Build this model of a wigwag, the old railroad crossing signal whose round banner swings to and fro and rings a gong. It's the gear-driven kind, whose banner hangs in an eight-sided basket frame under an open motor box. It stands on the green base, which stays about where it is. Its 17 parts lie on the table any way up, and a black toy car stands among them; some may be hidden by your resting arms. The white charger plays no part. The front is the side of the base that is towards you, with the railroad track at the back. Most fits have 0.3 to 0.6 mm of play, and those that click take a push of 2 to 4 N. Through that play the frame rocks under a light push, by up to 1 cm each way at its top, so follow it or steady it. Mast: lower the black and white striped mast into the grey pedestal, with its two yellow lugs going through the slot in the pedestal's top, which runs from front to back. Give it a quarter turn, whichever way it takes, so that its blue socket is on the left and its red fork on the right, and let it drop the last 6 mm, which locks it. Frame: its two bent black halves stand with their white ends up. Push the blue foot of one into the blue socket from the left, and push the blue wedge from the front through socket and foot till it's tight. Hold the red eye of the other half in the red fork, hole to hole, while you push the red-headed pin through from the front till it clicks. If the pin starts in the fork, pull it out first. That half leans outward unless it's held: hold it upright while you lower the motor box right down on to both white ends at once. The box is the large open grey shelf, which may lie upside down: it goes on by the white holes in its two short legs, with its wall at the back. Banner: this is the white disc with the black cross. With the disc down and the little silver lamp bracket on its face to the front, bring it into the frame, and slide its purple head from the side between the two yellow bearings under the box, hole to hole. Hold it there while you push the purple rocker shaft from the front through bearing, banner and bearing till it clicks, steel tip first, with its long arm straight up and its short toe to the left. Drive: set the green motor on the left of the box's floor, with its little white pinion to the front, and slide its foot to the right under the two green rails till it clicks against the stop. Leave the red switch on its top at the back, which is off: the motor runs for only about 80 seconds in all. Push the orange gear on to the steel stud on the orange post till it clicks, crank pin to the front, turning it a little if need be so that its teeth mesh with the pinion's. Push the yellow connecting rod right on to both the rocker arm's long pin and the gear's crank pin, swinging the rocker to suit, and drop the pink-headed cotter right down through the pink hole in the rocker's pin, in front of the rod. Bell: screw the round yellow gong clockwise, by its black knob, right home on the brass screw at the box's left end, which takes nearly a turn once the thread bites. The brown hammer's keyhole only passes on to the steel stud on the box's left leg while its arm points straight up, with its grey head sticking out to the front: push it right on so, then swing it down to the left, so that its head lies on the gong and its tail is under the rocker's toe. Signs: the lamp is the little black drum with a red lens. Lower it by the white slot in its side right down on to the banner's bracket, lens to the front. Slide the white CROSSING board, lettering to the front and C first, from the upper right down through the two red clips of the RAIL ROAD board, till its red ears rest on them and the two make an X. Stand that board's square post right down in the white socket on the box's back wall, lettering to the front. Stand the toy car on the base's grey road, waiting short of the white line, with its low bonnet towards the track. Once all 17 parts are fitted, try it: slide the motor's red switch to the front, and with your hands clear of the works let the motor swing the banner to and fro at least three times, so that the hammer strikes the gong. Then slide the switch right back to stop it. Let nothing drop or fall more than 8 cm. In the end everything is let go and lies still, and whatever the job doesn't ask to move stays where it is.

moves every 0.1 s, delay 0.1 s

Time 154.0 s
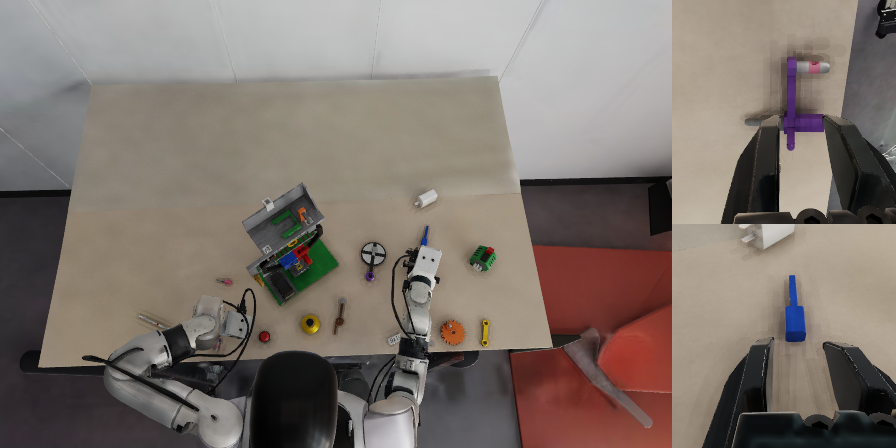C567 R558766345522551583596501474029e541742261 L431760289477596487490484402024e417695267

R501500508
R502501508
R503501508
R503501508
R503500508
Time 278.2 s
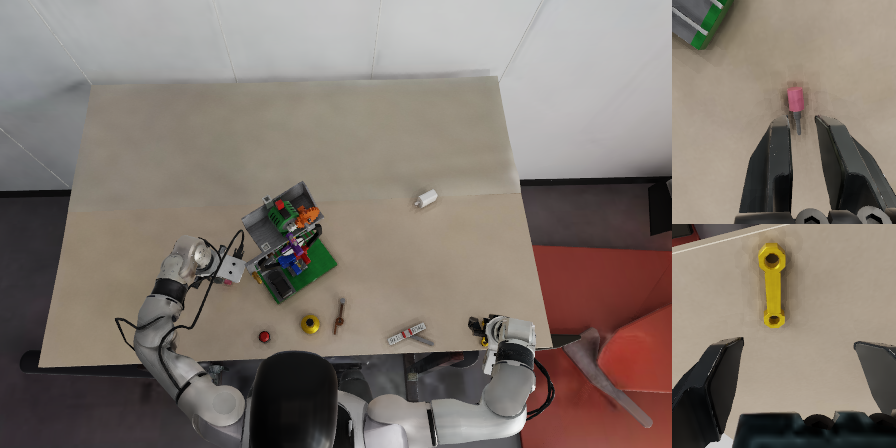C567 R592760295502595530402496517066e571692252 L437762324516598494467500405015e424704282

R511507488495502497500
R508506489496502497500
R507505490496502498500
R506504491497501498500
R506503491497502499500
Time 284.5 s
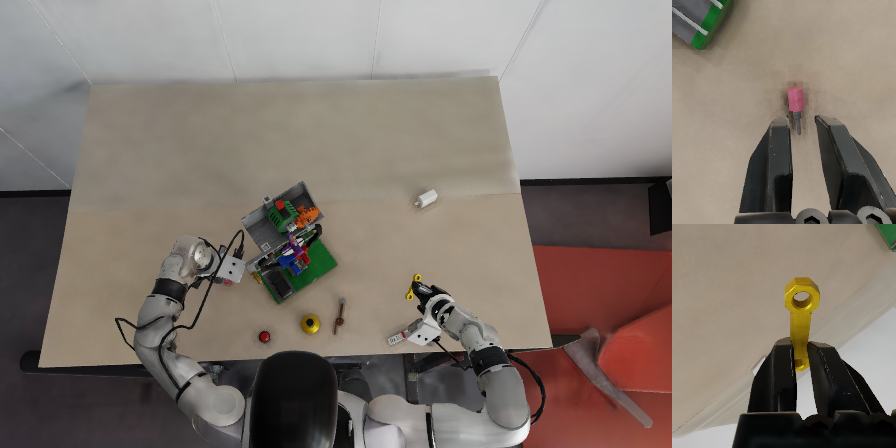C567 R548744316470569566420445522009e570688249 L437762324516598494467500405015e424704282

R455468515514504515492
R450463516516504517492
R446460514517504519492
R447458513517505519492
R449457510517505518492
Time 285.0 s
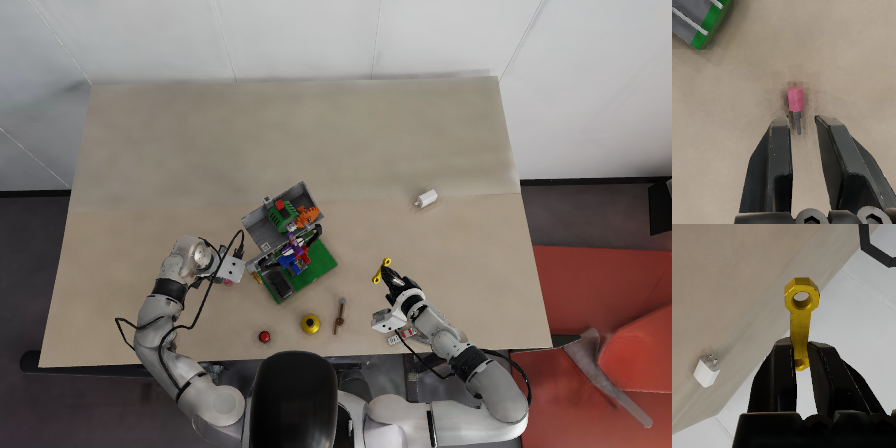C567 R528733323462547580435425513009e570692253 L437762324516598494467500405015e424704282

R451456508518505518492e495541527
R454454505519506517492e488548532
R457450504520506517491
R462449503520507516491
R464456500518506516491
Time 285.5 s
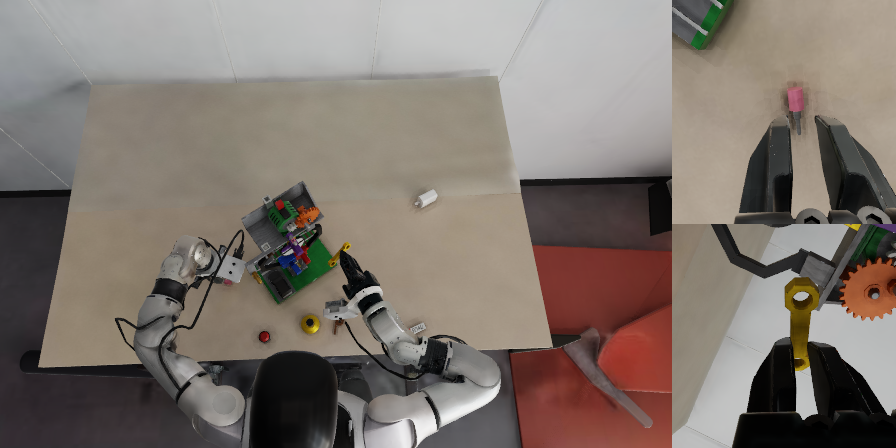C567 R503716327460515590460409497009e565710267 L437762324516598494467500405015e424704282

R475468500513505511491
R486478501509504507491
R492485501506502504491e487509507
R491485500506500504491
R492484500506500504491
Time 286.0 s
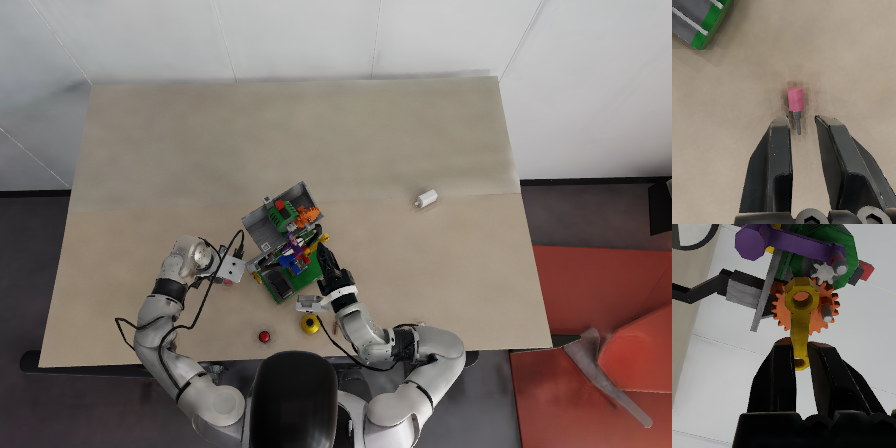C567 R495710328464502593468406490009e555718277 L437762324516598494467500405015e424704282

R493484500506500504491
R492484499506500504491
R493486499505500504491
R495488498504499503491
R497489498503499503491
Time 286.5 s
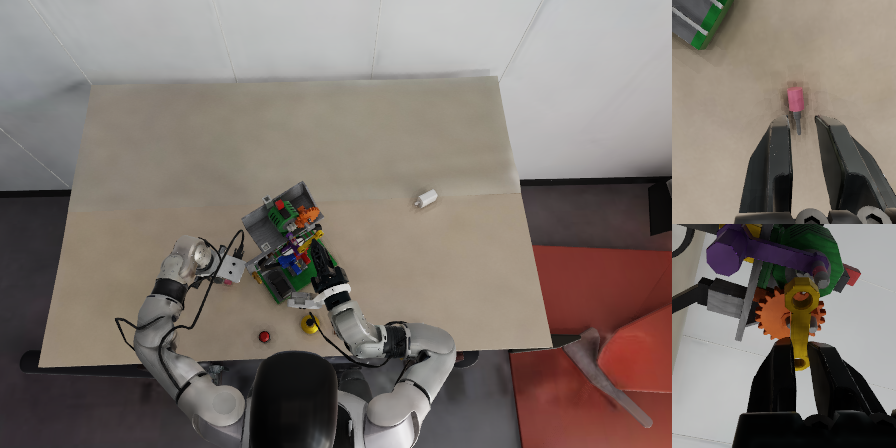C567 R493708329465498594470406487009e551720279 L437762324516598494467500405015e424704282

R497489497503499502491
R497489497503499502491
R498489496503499502491
R497489496503498503491
R498491497503498502491
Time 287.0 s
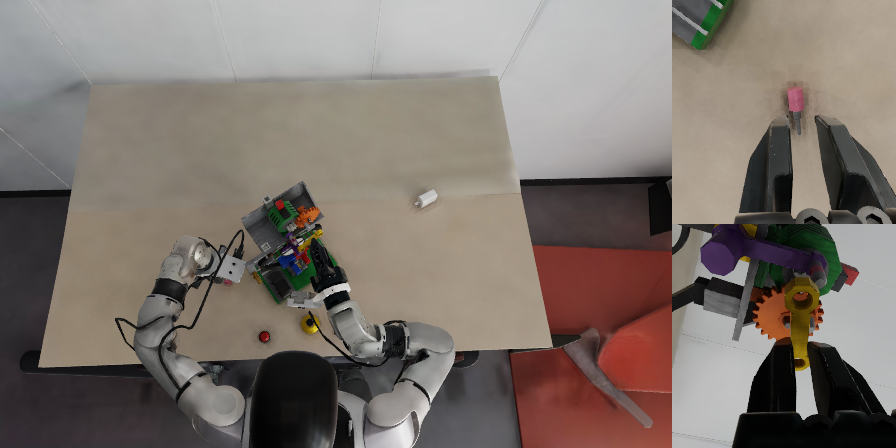C567 R493707329465497594470406486009e551720279 L437762324516598494467500405015e424704282

R499493499
R500497499
hold
hold
hold
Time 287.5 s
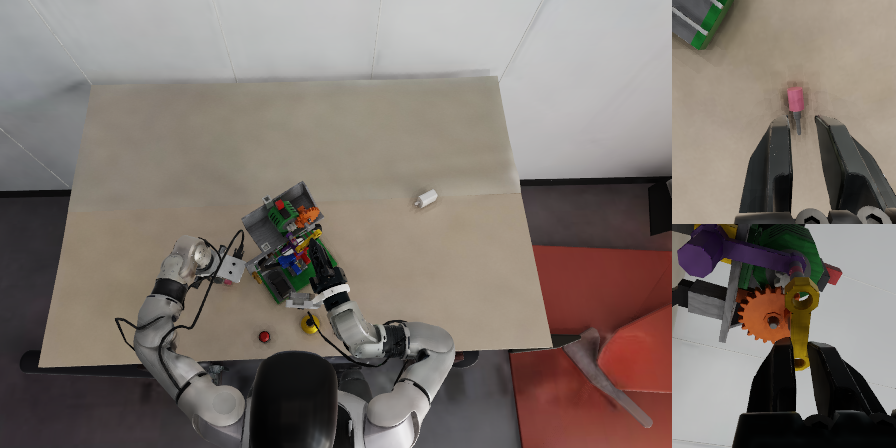C567 R492705329464494593472405483009e551720279 L437762324516598494467500405015e424704282

hold
R499501501
R499502502499500501491
R499502502
R498501502
R499502501499501500491
R499501501
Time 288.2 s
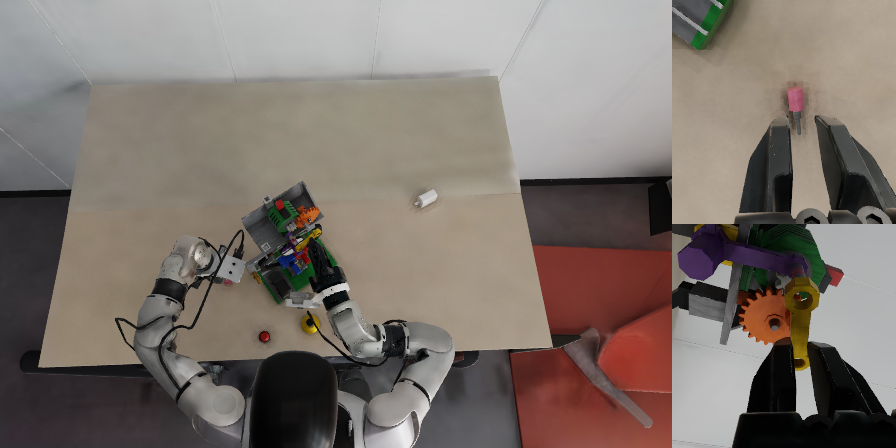C567 R492706329464495593473405484009e550720279 L437762324516598494467500405015e424704282

hold
hold
hold
hold
hold
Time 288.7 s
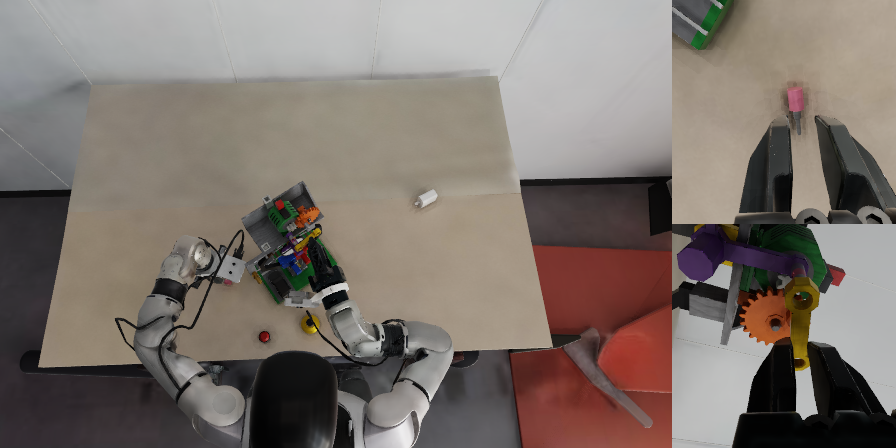C567 R492705329464495593472405484009e550720280 L437762324516598494467500405015e424704282

hold
R499501501
hold
hold
R499500501499500500491
R498500501
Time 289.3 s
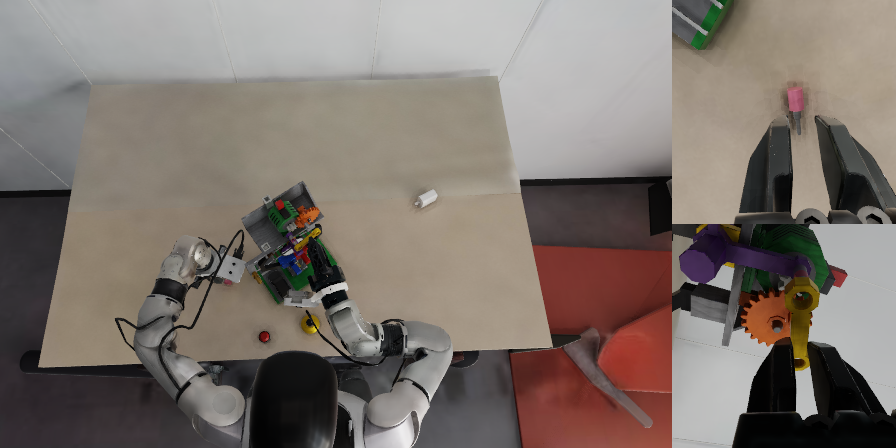C567 R491706330464495593472405484009e550720280 L437762324516598494467500405015e424704282

R498501502
R499501503
R499501503
R499500503
R498499503
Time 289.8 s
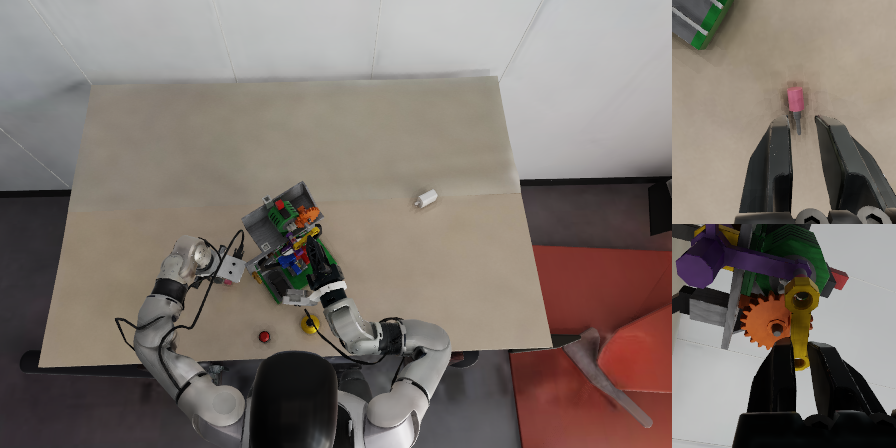C567 R491706330465496593472405485009e549720280 L437762324516598494467500405015e424704282

R498500503
R498500503
R499500502
hold
hold
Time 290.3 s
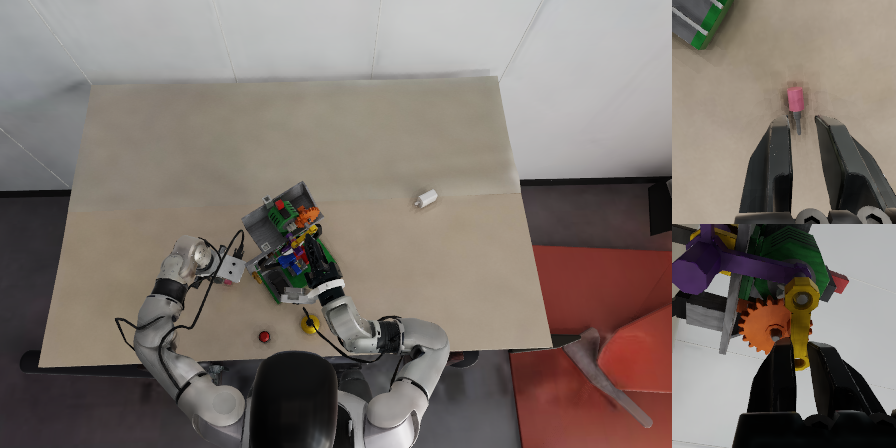C567 R490706331464496593472405485009e548720281 L437762324516598494467500405015e424704282

hold
R499500500499500501491
R498500499498501502491
R498501498497501502491
R499500498497502502491
hold
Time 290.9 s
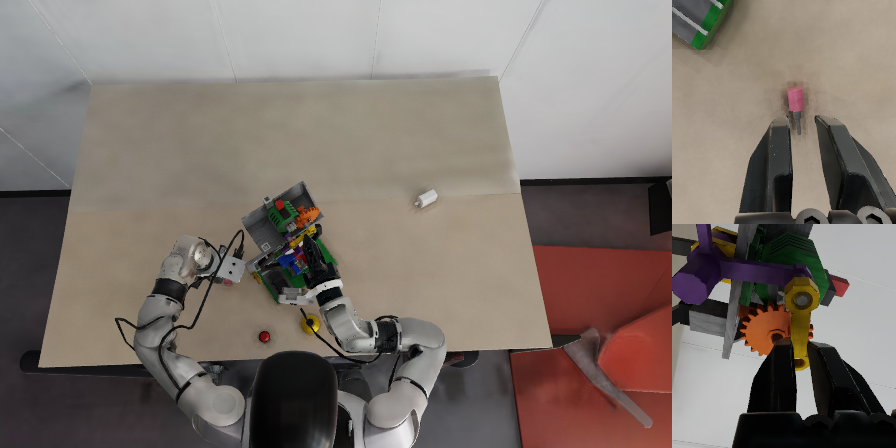C567 R489706331465498594474404488009e547721282 L437762324516598494467500405015e424704282

hold
hold
hold
hold
R499500499
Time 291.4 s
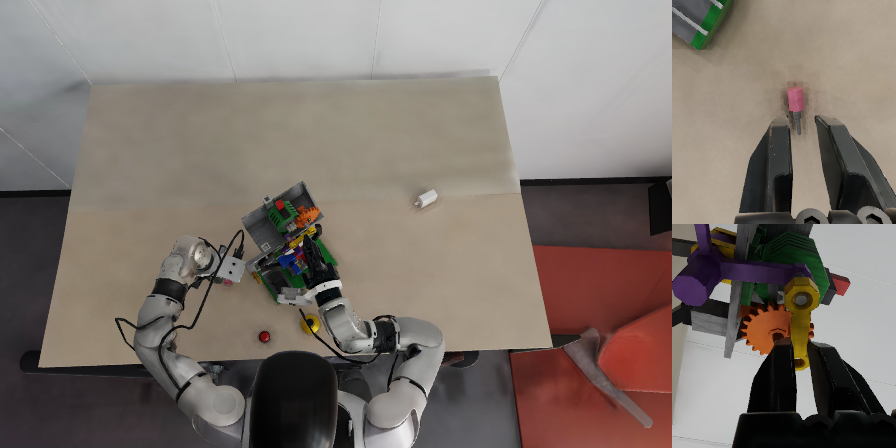C567 R489706331466499594475404489009e546721282 L437762324516598494467500405015e424704282

R499500499499501500491
hold
hold
hold
hold
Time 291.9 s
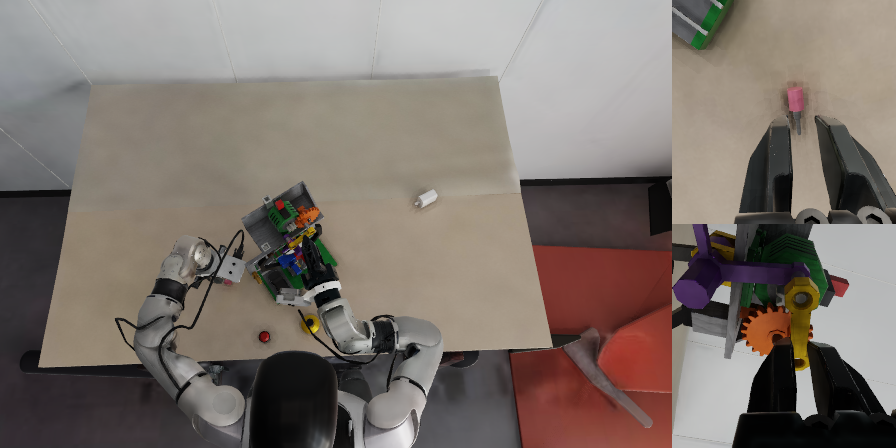C567 R489706330467499594474404490009e545721282 L437762324516598494467500405015e424704282

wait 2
R500501500499500499491
R499501500
hold
R498501501
R498501501
R498501502
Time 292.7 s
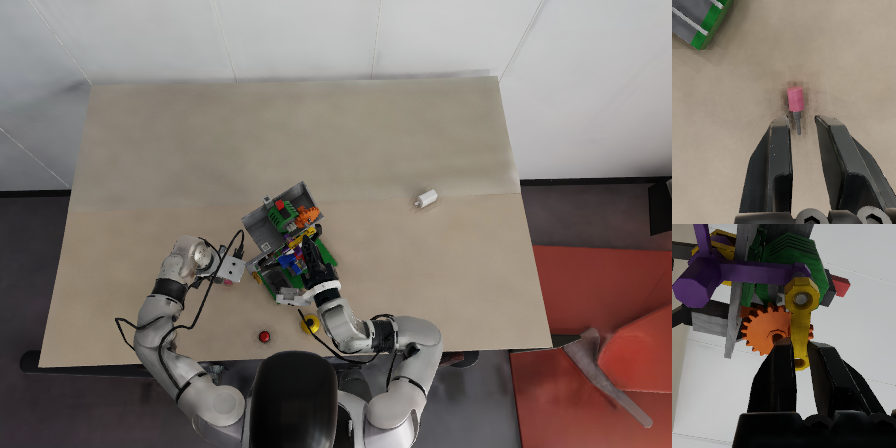C567 R489706330467500594474404491009e545720283 L437762324516598494467500405015e424704282

R498501501
R498500502
R498500502
R498500502
R498500503
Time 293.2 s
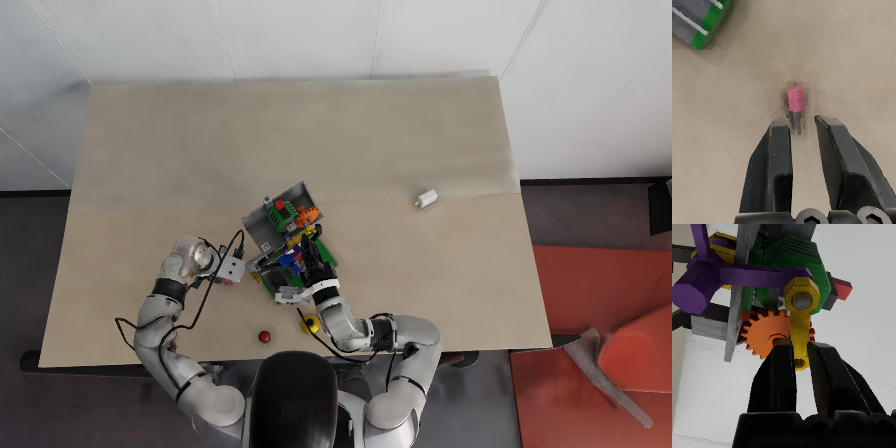C567 R488706331467500594474404491009e544720283 L437762324516598494467500405015e424704282

R498500503
R497500503
R497501503
R498501503
R498501503
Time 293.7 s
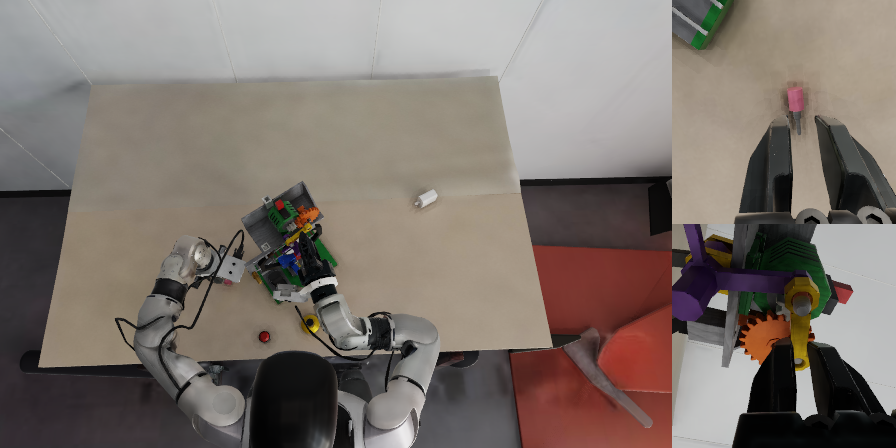C567 R487706332467499594474404490009e544720283 L437762324516598494467500405015e424704282

R497501503
R497502503
R497502503
R497502503
R497503502
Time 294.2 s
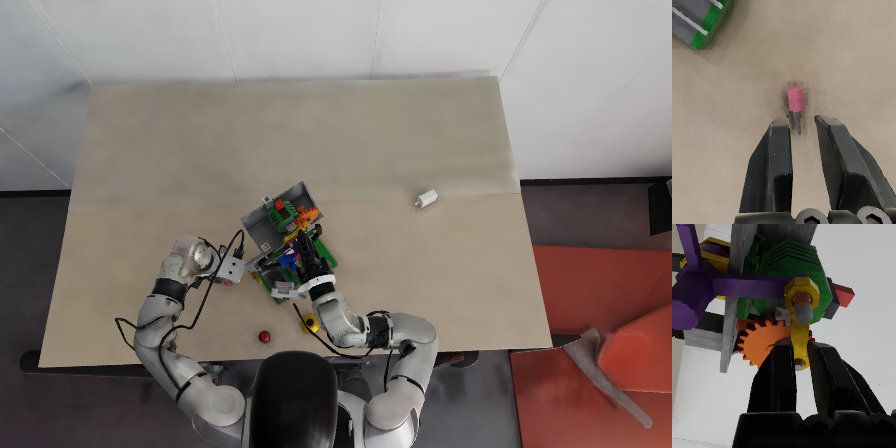C567 R486706334467499594474404490009e543720284 L437762324516598494467500405015e424704282

R498503502
R500500500500500500491
hold
hold
R501500499
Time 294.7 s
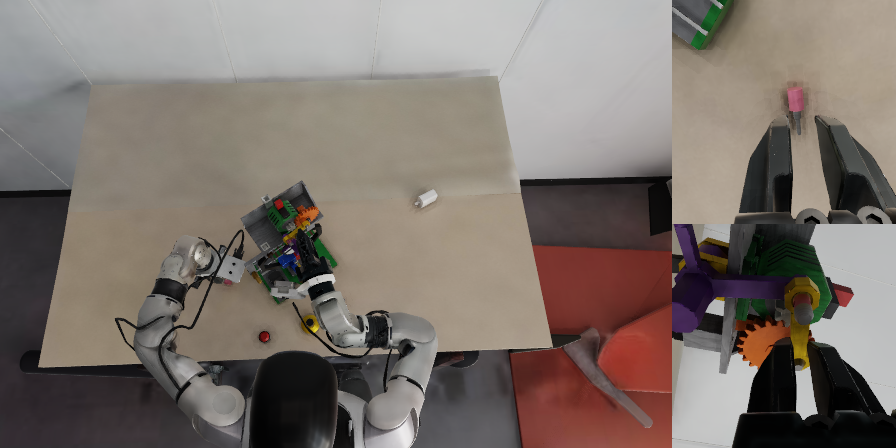C567 R486706334467499594474404490009e542720284 L437762324516598494467500405015e424704282

hold
R500500499500500500514
R500500499500500500509
R501500499500500500505
hold
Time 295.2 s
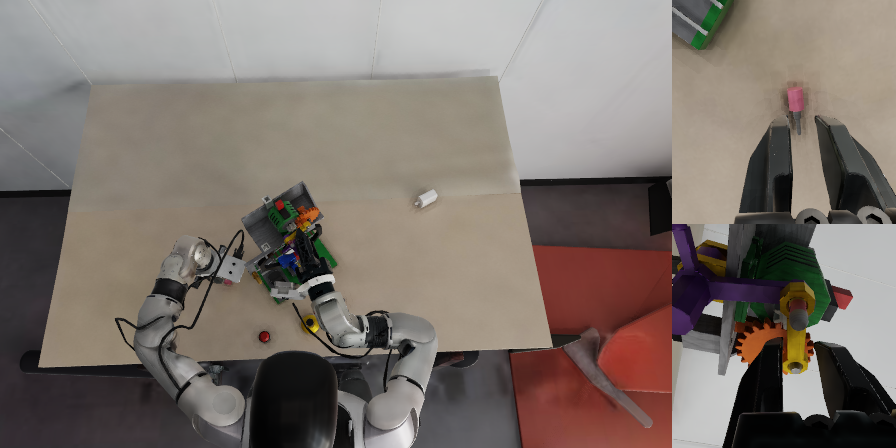C567 R486706333467499594474404489018e543720284 L437762324516598494467500405015e424704282

hold
hold
hold
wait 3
R505502490499500500515 L500499501500493500511
R510503480499500500515 L499499501500486500511
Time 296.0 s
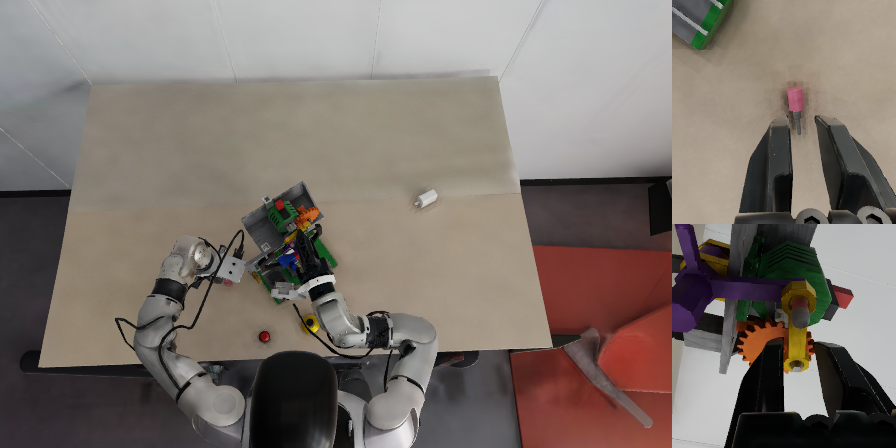C567 R487706333467500594474404490024e544721282 L437762324516599494469500405019e424704282

R515510477497499500508 L500499501500488499507
R517517479494497500500 L501500500500494499500
R518526486488496500500
R517532491484494500500
R509523495488496500500
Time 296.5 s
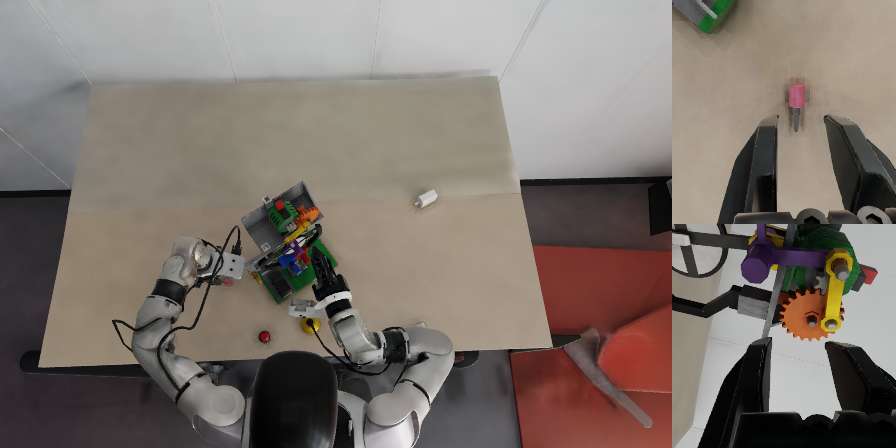C567 R495713325466509594473404499031e552722277 L437762324516599496479500402026e423703282

R506523496486496500500
R506526497482495500500
R510532496477495499500
R507531494476495500500e512499486
R505529493476495500500e507502489
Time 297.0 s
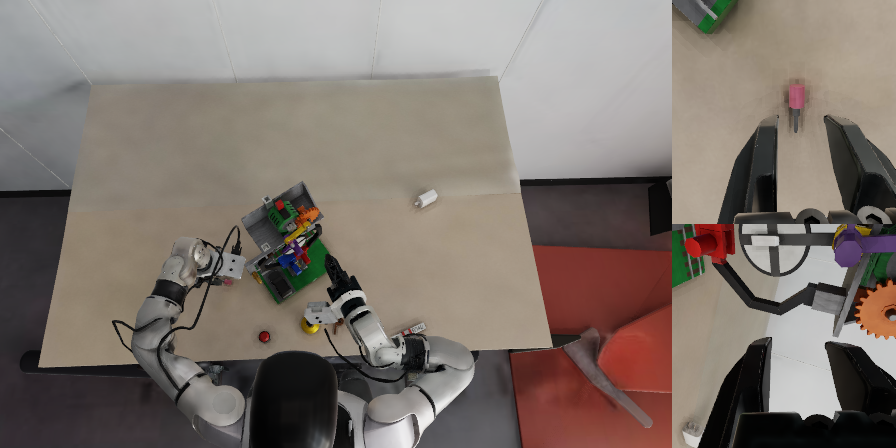C567 R500725324462533587472407523031e559719271 L437762324517599496479500402026e423703281

R505528493476496500500
R504526493477496499500
R504528491476496499500
R504529489476496499500
R503528487475497499500
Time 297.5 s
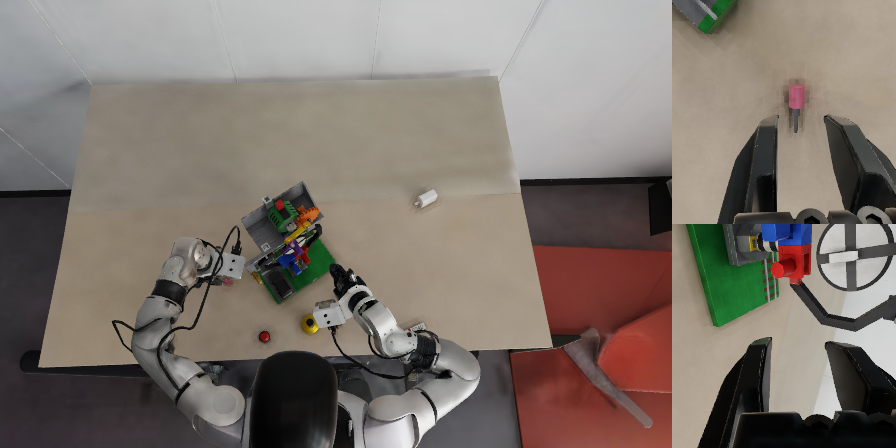C567 R503738319457562566470422554031e561719269 L437762324517599496479500402026e423703282

R501527486475497499500 Le501495501
R499526486475497499500 Le501494501
R496524484476496500500
R495522483476496500500
R494521481476496500500
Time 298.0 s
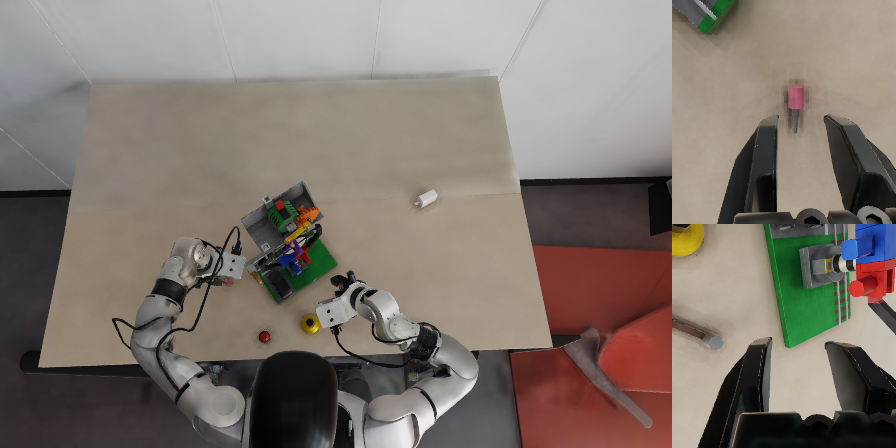C567 R502748313456581539467445577031e560719270 L437762324517598496480500402026e423702282

R492520480475495499500
R490519479475495499500
R489518479475496499500
R489516479476496499500
R489513481479497499500
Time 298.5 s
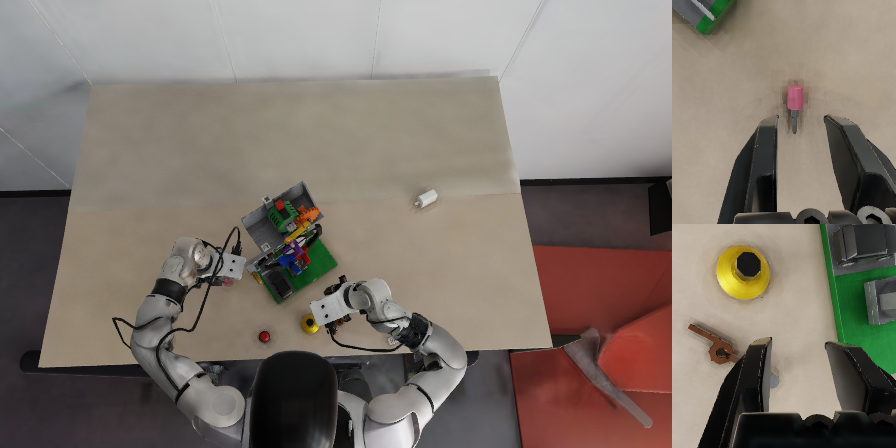C567 R499754306455589510462471588031e556721274 L437762324517598496479499402026e423702282

R491509484483497499500
R492507487486498500500
R492505490488498500500
R492503491490498500500
R493503491491498500500e495493507
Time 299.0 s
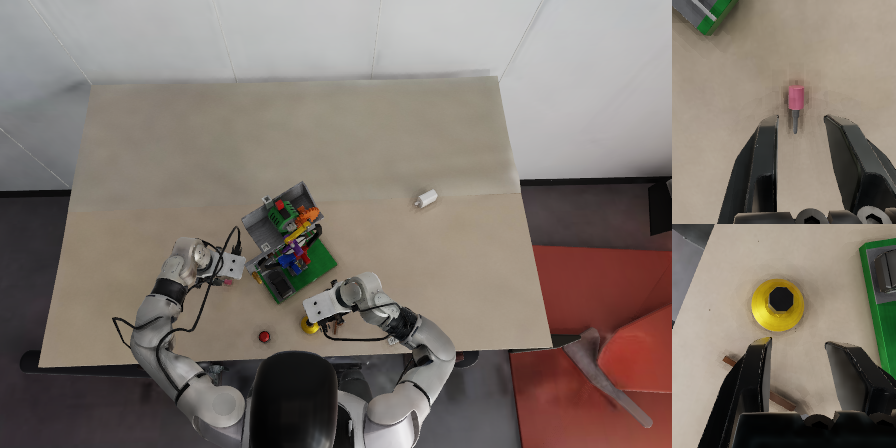C567 R495757301455589490460490591032e551722277 L437762324517598496479500402026e423702282

R493503491491498500500e496493507
R493503490491498500500
R494502492493499500500
R496501495496499500500
R498500497
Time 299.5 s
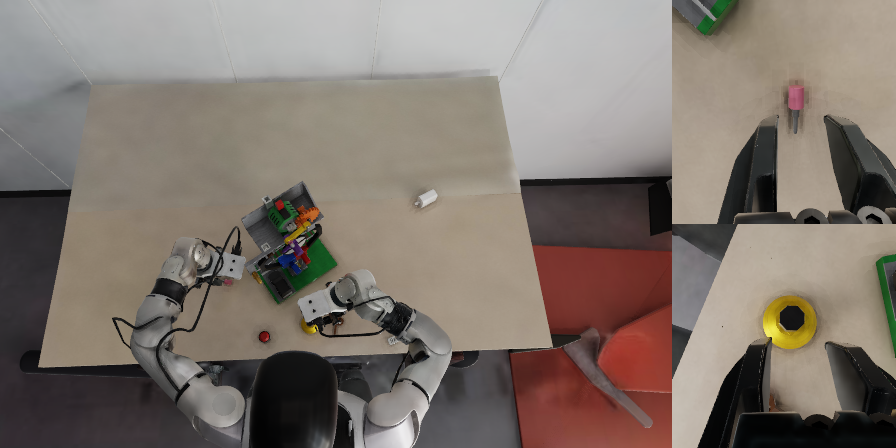C567 R493758299455587481459499591032e550721280 L437762324517598496479500402026e423702282

R498499497
R498499497
R498499497
R498499498
hold
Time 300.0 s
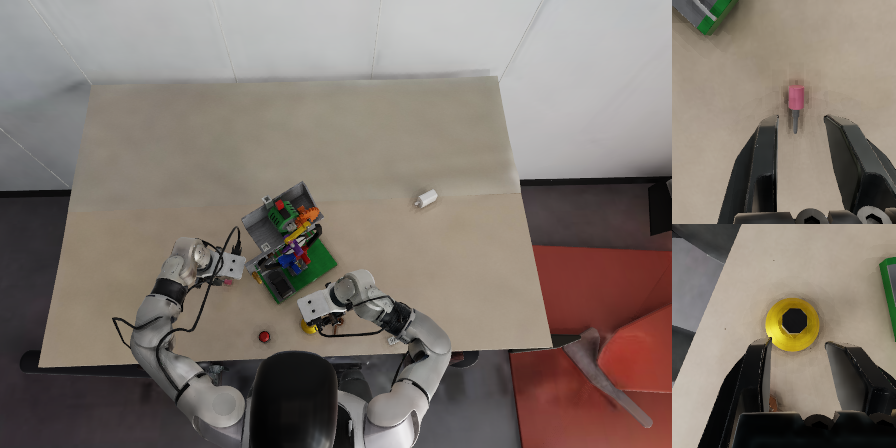C567 R492758298455587479458500591032e549721280 L437762324517598496479500402026e423702282

hold
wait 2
L501503500
L502506500
L502507500
L502510498499499500500
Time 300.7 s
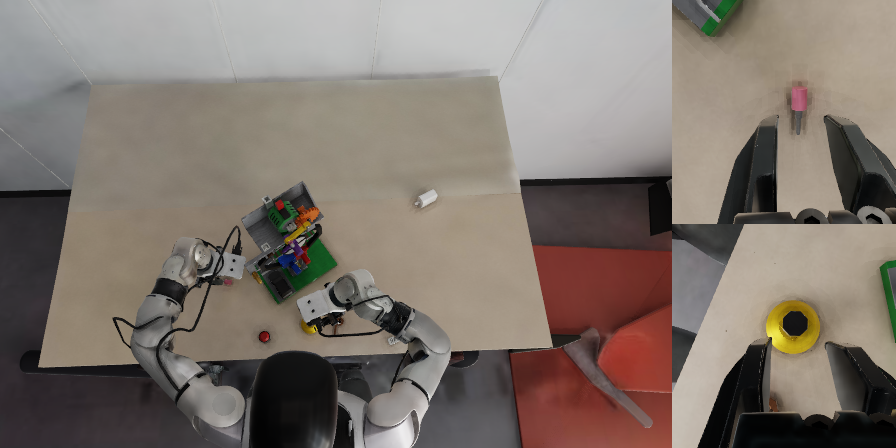C567 R492758298455587479458500591032e549721280 L437762324517598497479501402026e423702282

L501511498
L500510498
L501509499
L500510499499499501500
L500509498
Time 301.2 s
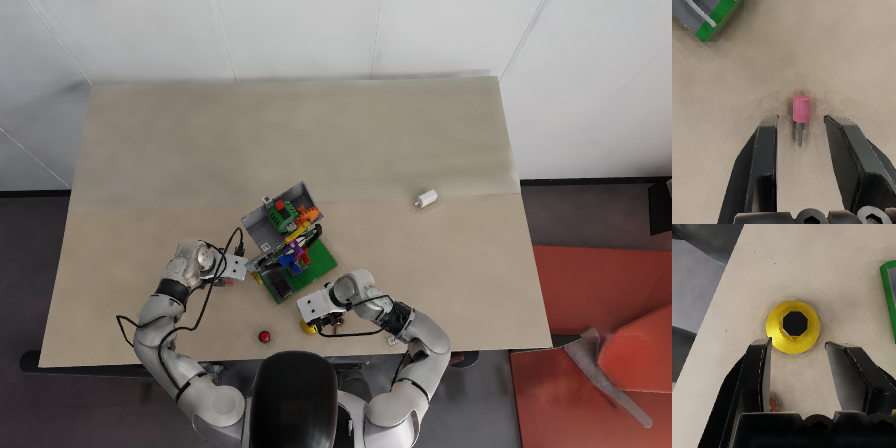C567 R492758298455587479458500591032e549721280 L439766324518598497480501402026e424704282

L499509498
L499509498
L499509498
L499508498
L499507498
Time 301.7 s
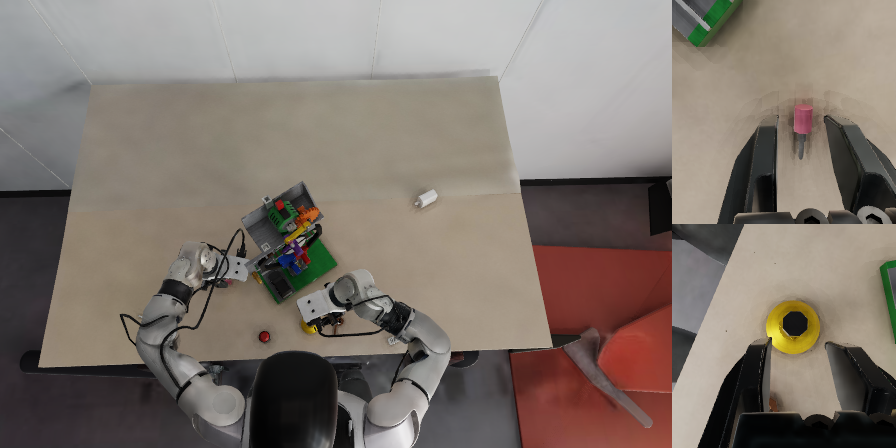C567 R492758298455587479458500591032e549721280 L439768324518598497481500402026e424705283

L499506499
L499505498
L499504498
L498504498
L498503498
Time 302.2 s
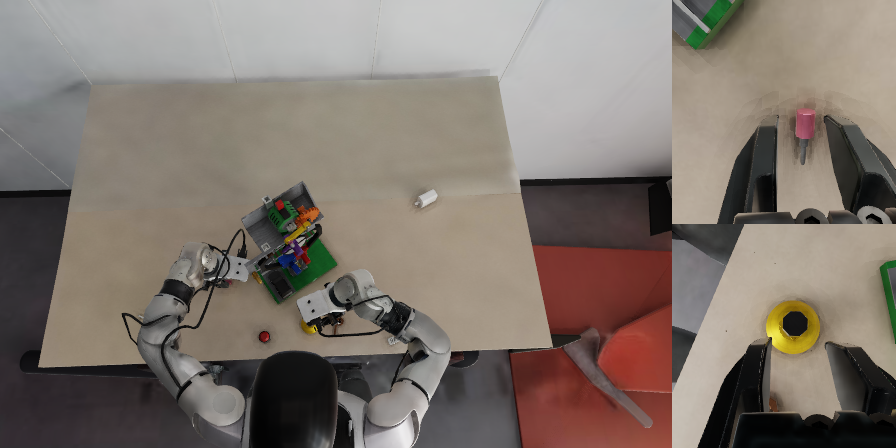C567 R492758298455587479458500591032e549721280 L439769324518598497481500402026e425706283

L498503498
L499502498
L499502499
hold
hold
L500500500500500500474
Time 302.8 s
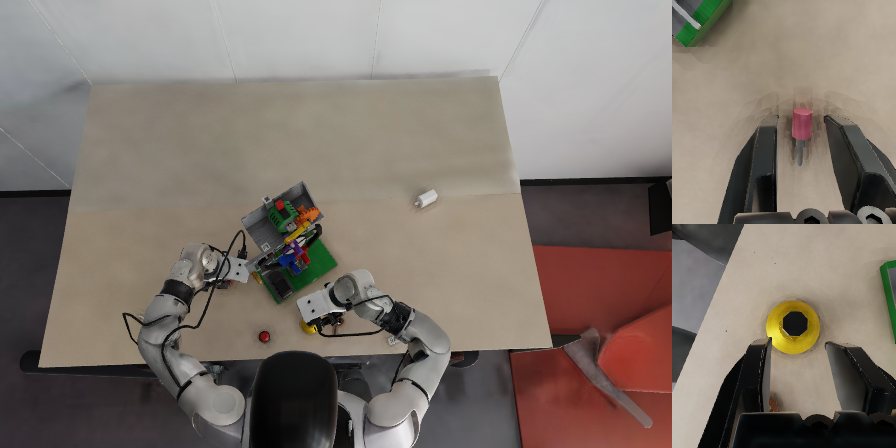C567 R492758298455587479458500591032e549721280 L439769324517598496481500402026e425706283

L500500500500500500474
L500500500500500500486
L500500500500500500491
L500500500500500500490
L500500500500500500490
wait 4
L499489500501499499491
L497478499501499497491
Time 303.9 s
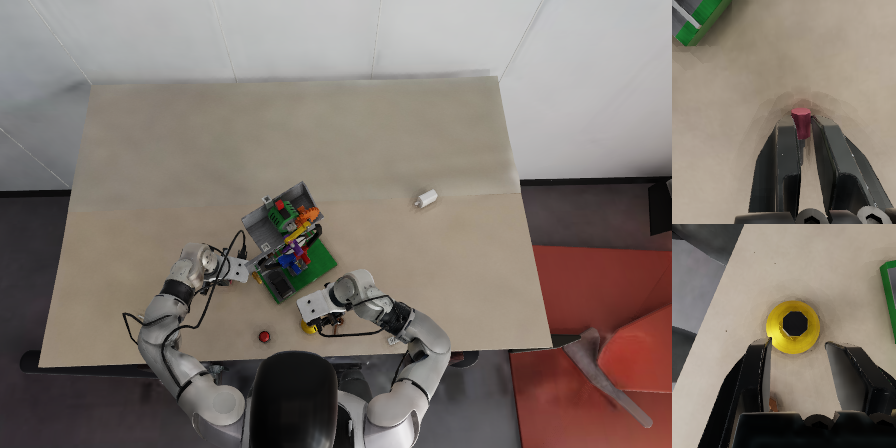C567 R492758298455587479458500591032e549721280 L438769323517599496481500402010e424705282

L495469500503497493490
L495466501504495488491
L494466501506494484491
L494466502508493481491
L495466502508491479491
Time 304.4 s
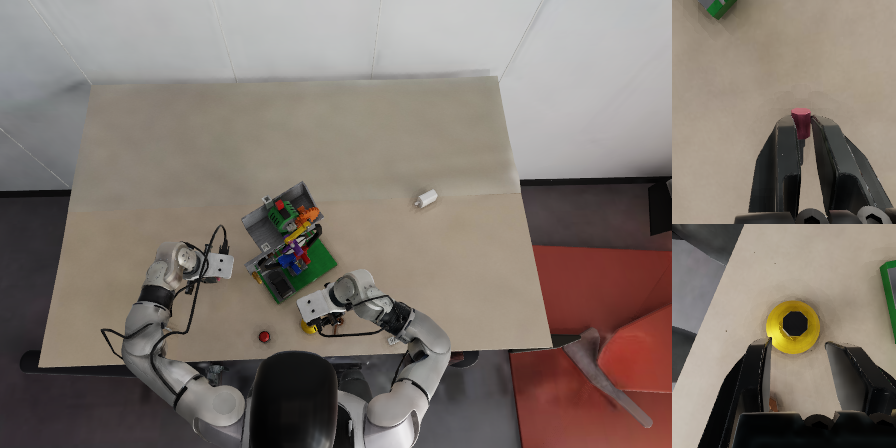C567 R492758298455587479458500591032e549721280 L433757323530595503490507401010e419701277

L498466502508491478491
L501465503509491478491
L503464503509490479491
L506463504509490479491
L509463503509491478491
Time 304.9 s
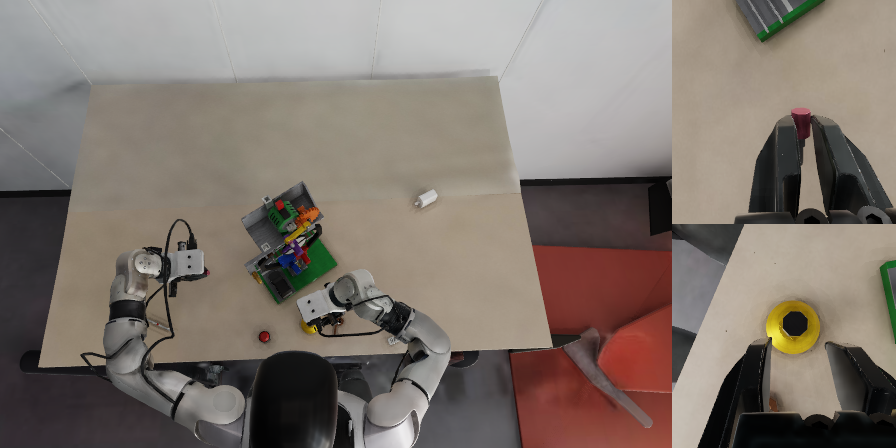C567 R492758298455587479458500591032e549721280 L431745323552584517507516401010e415698271

L513463503509491478491
L515462504509491478491
L518462504509490478491
L519463504509490478491
L522462503509490479491
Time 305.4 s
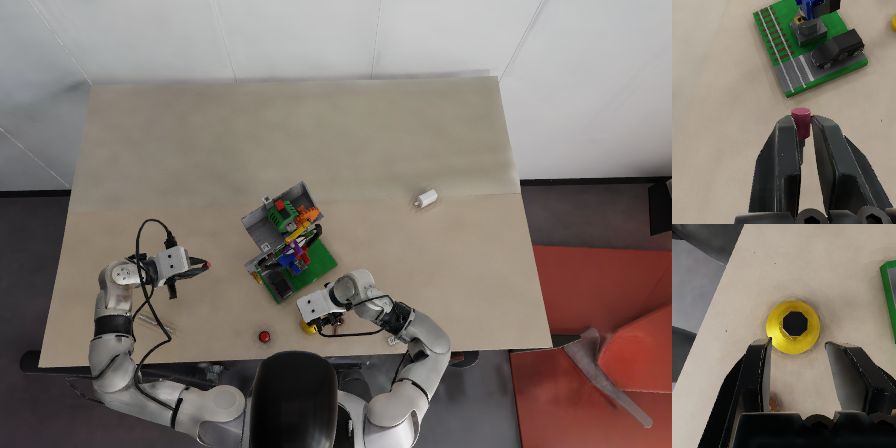C567 R492758298455587479458500591032e549721280 L436731323570563533526520406010e413695263

L524462504509491479491
L526462504509491478491
L527463504509490478491
L529463503509490478491
L530465502509490479491
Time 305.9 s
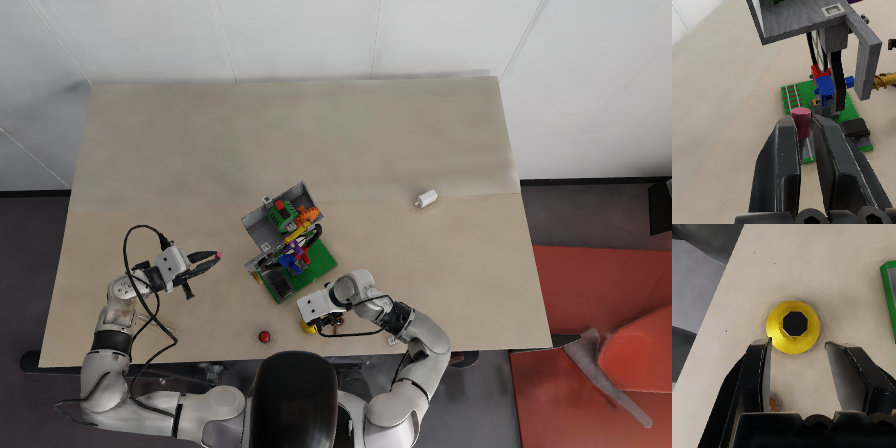C567 R492758298455587479458500591032e549721280 L446717325579536551547520414010e412689256

L532467502508491479491
L532468502508490479491
L533470502507490479491
L534470502507490479491
L535472502507491481491
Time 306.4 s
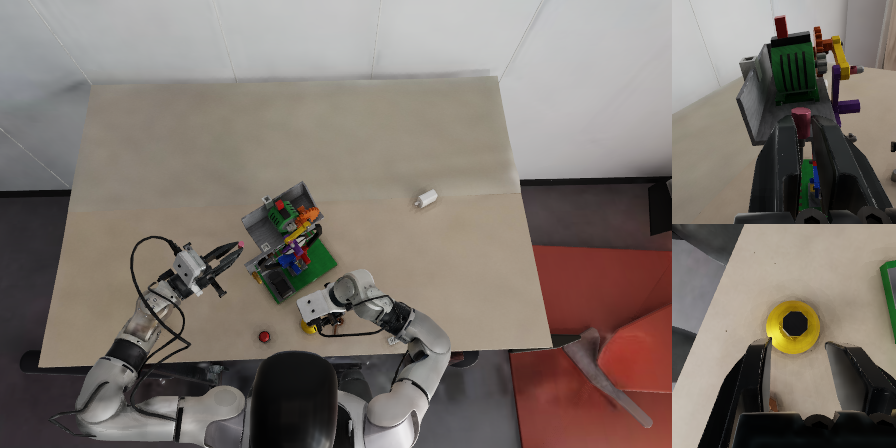C567 R492758298455587479458500591032e549721280 L461703326576506565564513424010e412687253

L534474501507492482491
L526479500506494488491
L523484499506495491491
L521487500505495492491
L521490499505496493491
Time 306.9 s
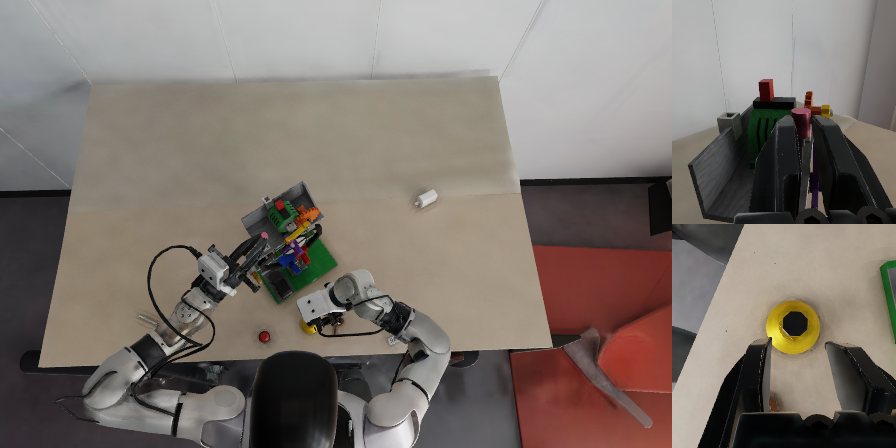C567 R492758298455587479458500591032e549721280 L473695327566486573574501433010e412691258

L516491499504497494491
L509494499503498497491
L506497499503499499491e500512505
L506500499503499499491e501514505
L508500499503500499491
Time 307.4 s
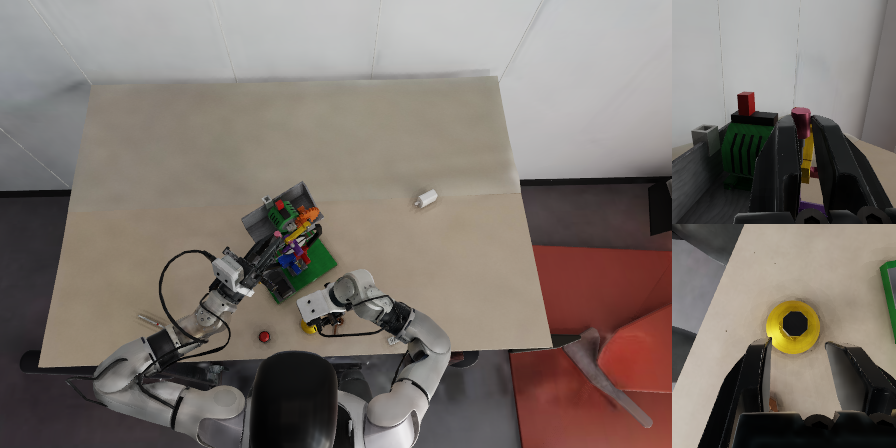C567 R492758298455587479458500591032e549721280 L478695327562480576577497436010e413697264

L507497499504500499491
L506501500503499499491
L506502500502499499491
L504503500
L501502499
